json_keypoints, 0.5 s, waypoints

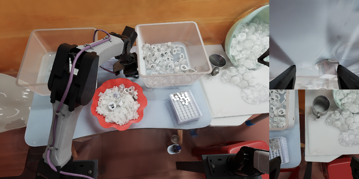R 274 -353 314, 47 0 -88, 2 -100 1, 90. L 432 36 14, 4 -39 -92, 100 1 4, 53. Camera 23 78 652, 44 -4 -90, -4 -100 2
{"right": {"points": [217.9, -352.5, 419.8, 273.3, -298.1, 313.1, 275.5, -407.6, 314.6]}, "left": {"points": [427.9, 83.2, 124.8, 468.8, 36.6, 15.7, 395.7, 36.2, 13.1]}}

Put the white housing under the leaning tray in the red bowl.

{"right": {"points": [217.8, -352.5, 419.8, 273.1, -297.9, 313.2, 275.4, -407.4, 314.6]}, "left": {"points": [428.8, 82.3, 128.3, 461.1, 34.5, 19.5, 405.9, 34.6, 17.1]}}
